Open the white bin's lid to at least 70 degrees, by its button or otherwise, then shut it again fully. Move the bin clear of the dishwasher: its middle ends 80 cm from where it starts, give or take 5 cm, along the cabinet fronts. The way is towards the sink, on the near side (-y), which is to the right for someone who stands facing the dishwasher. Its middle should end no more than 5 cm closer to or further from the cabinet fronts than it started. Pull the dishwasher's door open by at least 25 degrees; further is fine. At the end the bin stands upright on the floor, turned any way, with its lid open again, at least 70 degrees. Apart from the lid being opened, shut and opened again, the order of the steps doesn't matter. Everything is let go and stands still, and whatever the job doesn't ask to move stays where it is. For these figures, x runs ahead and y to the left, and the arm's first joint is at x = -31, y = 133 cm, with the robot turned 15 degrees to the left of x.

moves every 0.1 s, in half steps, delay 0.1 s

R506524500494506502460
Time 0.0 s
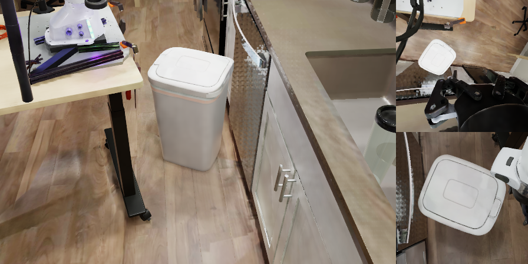C540 R456620690497596528465473590089e372519599

R514546500488512504460
R526582503478520506460
R534596505472526509460
R536608507468530509460
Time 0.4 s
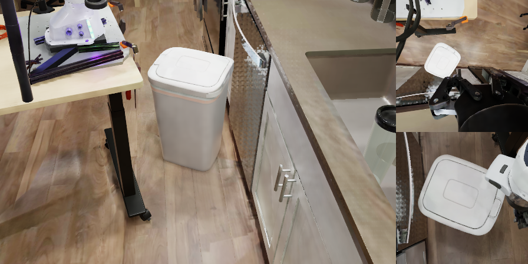C540 R458632690495598518477482596062e381517607

R540610507468530509460
R538610507468530509460
R538610507468530509462
R536608507468530509472
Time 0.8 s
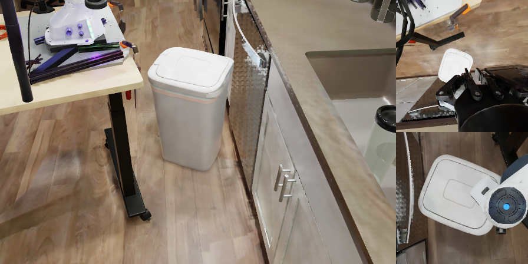C540 R465655691489599496500504600024e407518624

R530608503468530509482
R522606500468528509491
R514606498468528509500
R500608496478520506500
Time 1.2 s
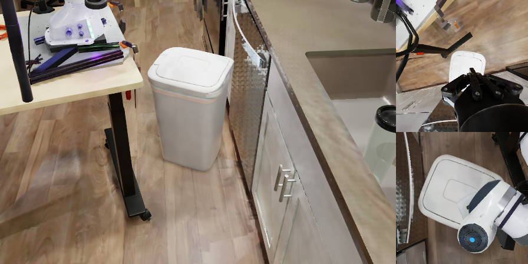C540 R469679690478595477521528594000e433531637

R494612492486512502500
R476614483494506500500
R468614485
R458612481
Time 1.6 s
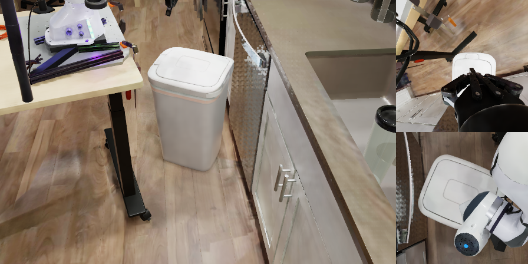C540 R466702688473592470528537589000e445546648

R453608477
R451602477
R456594481
R468570485
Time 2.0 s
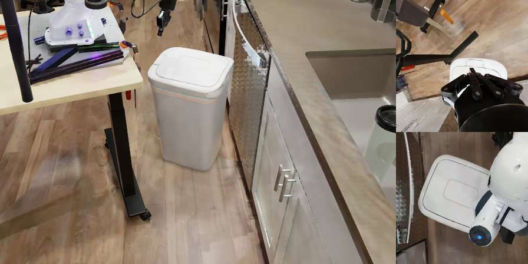C540 R455725683473592470528537589000e450559655

R480550492
R494520498
R500506500
hold
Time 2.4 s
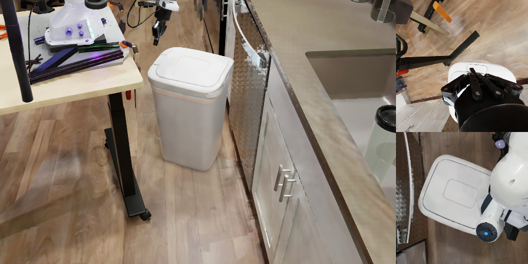C540 R451733681473592471528537589000e451566659

hold
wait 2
R502526500
R502550502
R502576506
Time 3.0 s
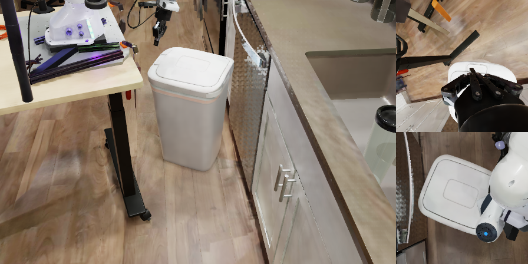C540 R451736681474592470528537589000e451568660

R504582508
R506562506
R504546504
R502530502
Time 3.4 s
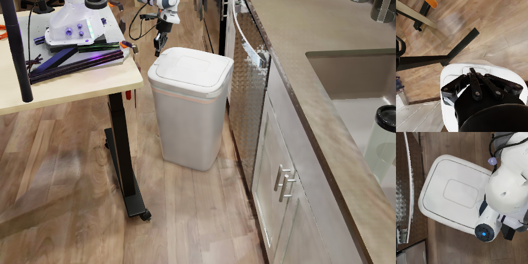C540 R452750682474592470528537589000e452581664

R500528504
R500530502
R500530502
R502524502
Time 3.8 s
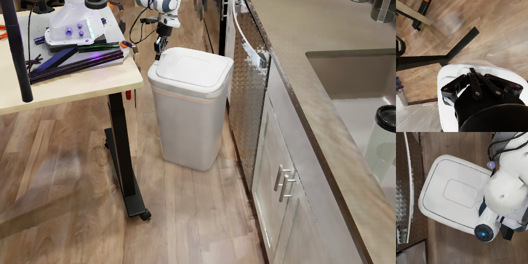C540 R452754682474592470528537589000e453586665

R502524502
R502500502
R502480502
R502450500
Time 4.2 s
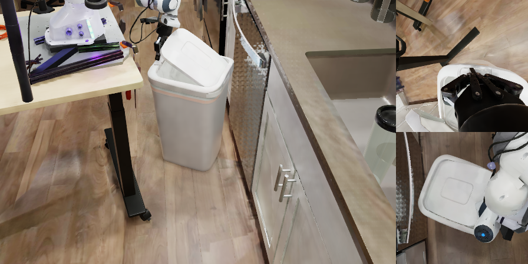C540 R452754682474592470528537589000e452584665

R498426498
R496430500
R496450500
R496482498
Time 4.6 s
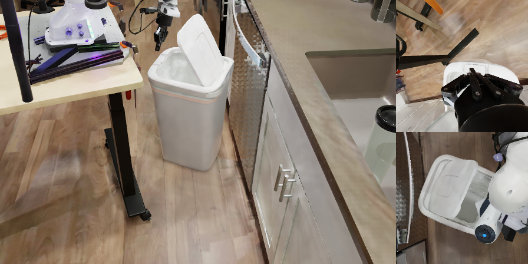C540 R452741682475592470528537589000e451573663

R496496498
R496502500
R498502502
hold
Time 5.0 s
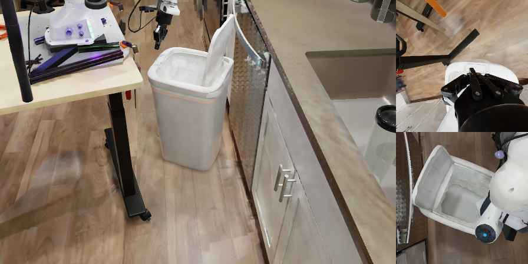C540 R452739682474592470528537589000e450571663

hold
hold
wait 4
R512478496
R524456495502500498500
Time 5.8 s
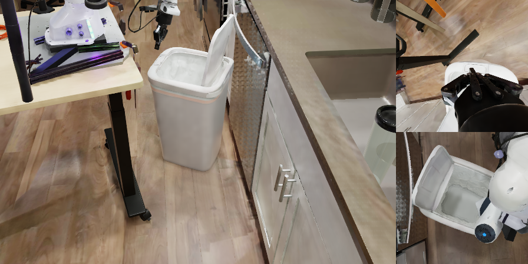C540 R452739682474592470528537589000e450570662

R542418489502500496500
R546398485502500494500
R554390483502498494500
R558392481502498494500
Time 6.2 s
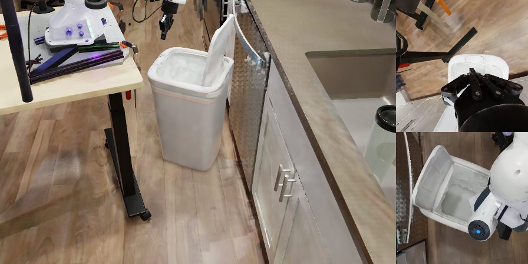C540 R462723681477593472529534590000e448558655

R567400477502500494500
R573404474502500494500
R581414472504500492500
R587420472504500492500
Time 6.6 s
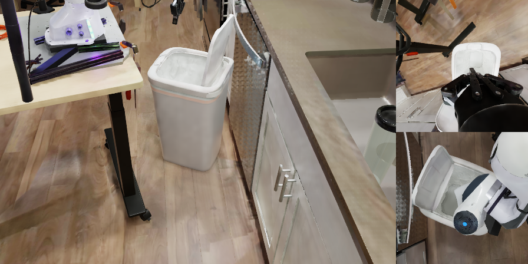C540 R477702677482595475530530591000e443543645

R593430468504500492500
R597434468504500492500
R599440464504500490500
R599442462504500490500
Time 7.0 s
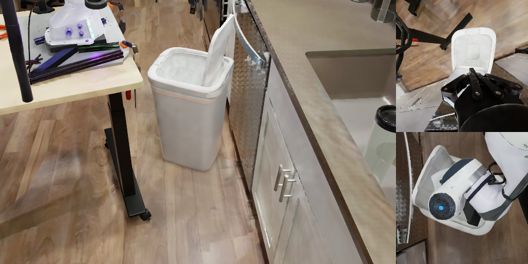C540 R498687670489597479532524592000e441536637

R597454448504500492500
R596466434504500492500
R586488416504500492500
R576502410504500492500
